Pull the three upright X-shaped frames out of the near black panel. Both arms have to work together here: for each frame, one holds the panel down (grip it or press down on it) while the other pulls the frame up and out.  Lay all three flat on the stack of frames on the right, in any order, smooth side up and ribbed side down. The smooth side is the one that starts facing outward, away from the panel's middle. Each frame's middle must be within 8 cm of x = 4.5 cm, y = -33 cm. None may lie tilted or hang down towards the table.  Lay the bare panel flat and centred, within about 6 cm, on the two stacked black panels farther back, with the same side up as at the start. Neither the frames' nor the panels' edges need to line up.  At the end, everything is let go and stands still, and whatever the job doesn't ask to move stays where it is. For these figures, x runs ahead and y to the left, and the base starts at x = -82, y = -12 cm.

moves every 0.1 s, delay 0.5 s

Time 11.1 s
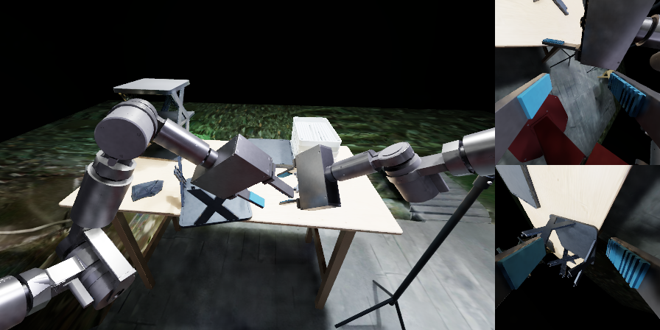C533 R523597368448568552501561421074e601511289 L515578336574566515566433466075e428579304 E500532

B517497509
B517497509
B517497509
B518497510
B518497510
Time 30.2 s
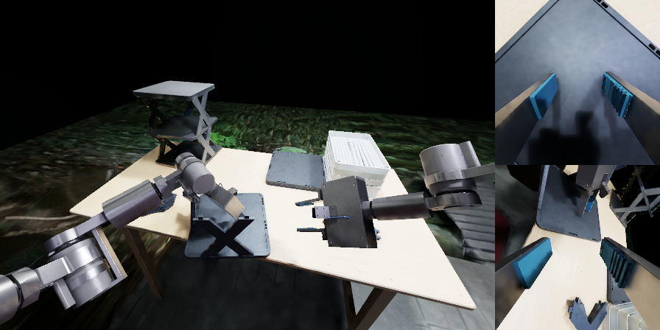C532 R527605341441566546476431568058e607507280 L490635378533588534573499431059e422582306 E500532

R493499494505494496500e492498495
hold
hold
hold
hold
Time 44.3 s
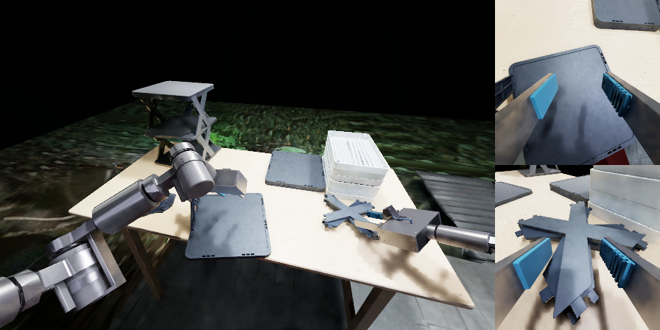C532 R594629366453551572584500554058e634532285 L488614379526580555596487474058e423583306 E500532

R502489497499498500500 L500488500502491497500
R501489498496497499500 L500488501502492497500
R500493499498498499500 L500493501501496498500
R500498500
hold
hold
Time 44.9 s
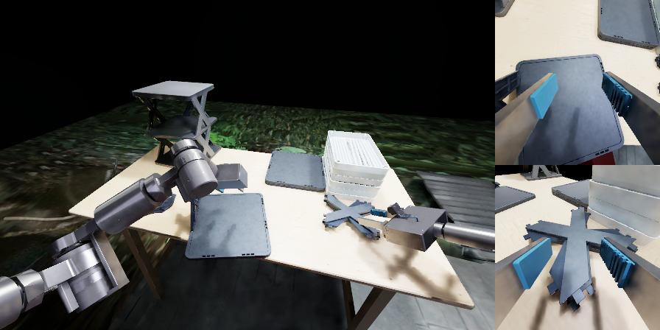C532 R595624364452551571583501555058e635528282 L488608380521577561598482489058e425582306 E500532

L500500499499499499500e500500500
L499499496498496494500e500503499
L498497493496491488500e498508498
L496496491493487484500e498510497
L493495490490484480500e497513496
L489495489489481476500e496516494
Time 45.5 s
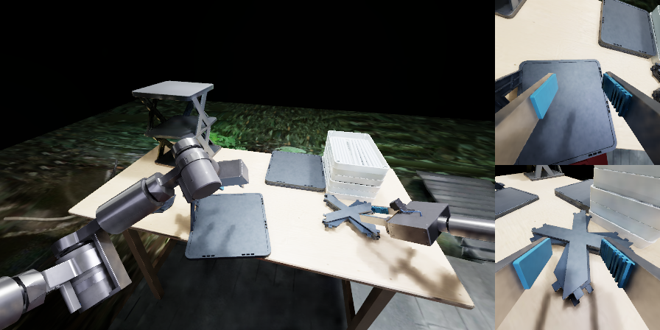C532 R595622364451553570582501557058e633525281 L488606380520576562598480493058e426583305 E500532

L485495488488479475500e495519493
L481494488487478474500e495519492
L477495489487476474500e495520491
L474497490487476475500e495519491
L472498491487477476500e496518490
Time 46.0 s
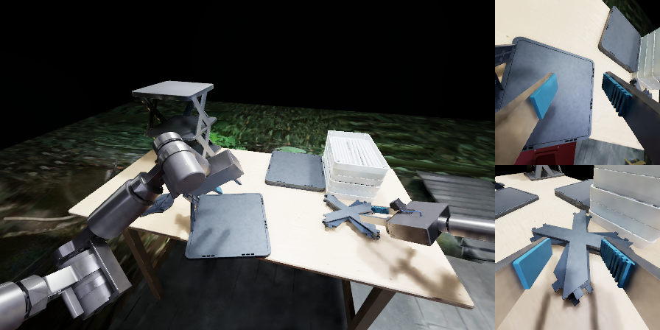C532 R595622364451553570582501557058e633525281 L486603375530576558583449523058e425588303 E500532

L472499491488478478500e497516491
L474500491489481481500e497514491
L478501492491484485500e497511493
L483502494494488489500e498509494
L490501497496493493500e499505496
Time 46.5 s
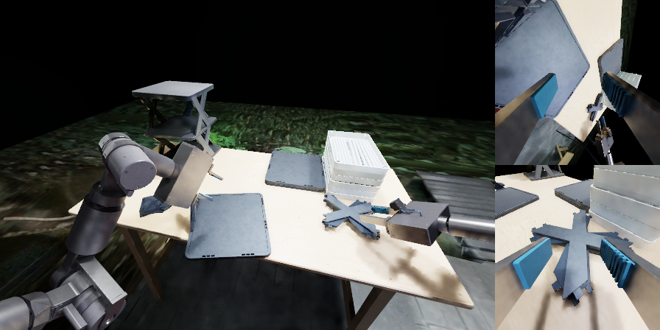C532 R595622364451553570582501557058e633525281 L473600369542572555532432566058e423598299 E500532

L496501499498498498500e499501499
hold
hold
hold
hold
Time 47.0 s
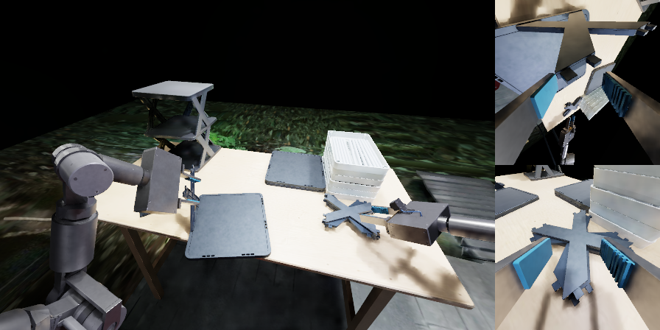C532 R595622364451553570582501557058e633525281 L462601365545570556495439579058e421604296 E500532

R495499506501499499500e496500504
R481499522503498496500e486503513
R460499539507496492500e474507524
R436499549508495490500e462513532
R411502549507495492500e452519535
R388507539505494495500e444527535
R372511521500494499500e440532530
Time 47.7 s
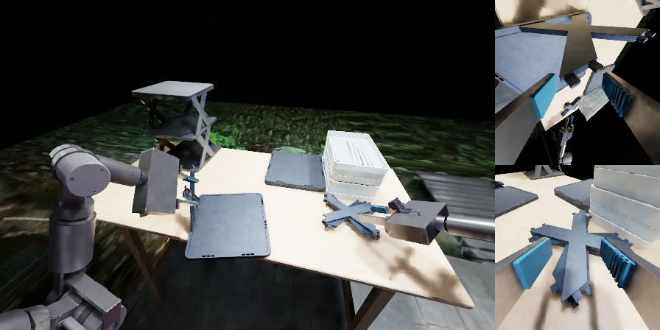C532 R592622368452553570582498558058e629527285 L463601365545570556496439579058e421604296 E500532

R363515498495494503500e438535523
R366517477490494505500e440536516
R378515463486494507500e447534508
R397512455486493507500e454529502
R423507458488494506500e466522499
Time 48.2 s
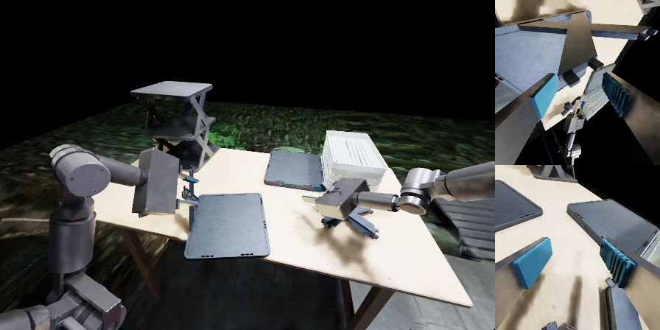C532 R541623391451551571574481565058e605538300 L462601365545570556495439579058e421604296 E500532

R455504472492496504500e480513498
R483500489497498502500e493504499
R497500498
hold
hold
